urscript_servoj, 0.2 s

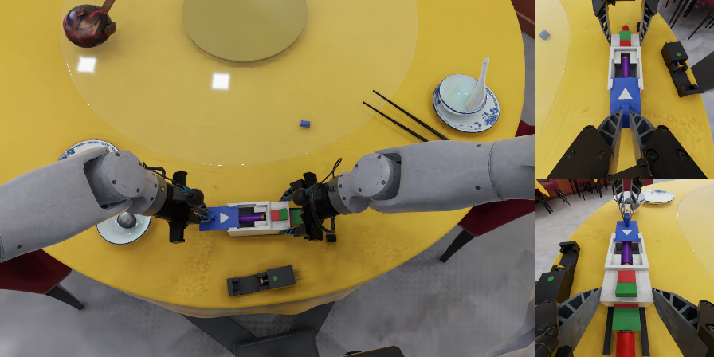R joints -8 -44 -46 -96 59 -6 15, 340 -60 37, 10 68 -72, 99 -15 0, 62. L joints 3 -46 38 -90 -45 4 -37, 365 101 53, -7 -51 -86, -99 15 0, 9. Camera 104 19 856, 37 -7 -93, -19 -98 0
servoj([-0.1311, -0.7645, -0.7997, -1.6736, 1.0366, -0.0987, 0.2564]) # right
rq_move(64) # right
servoj([0.0508, -0.8030, 0.6707, -1.5624, -0.7851, 0.0687, -0.6397]) # left
rq_move(228) # left

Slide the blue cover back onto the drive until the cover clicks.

rq_move(100) # right
servoj([0.0605, -0.8375, 0.6541, -1.5842, -0.8034, 0.1075, -0.6117]) # left
rq_move(255) # left
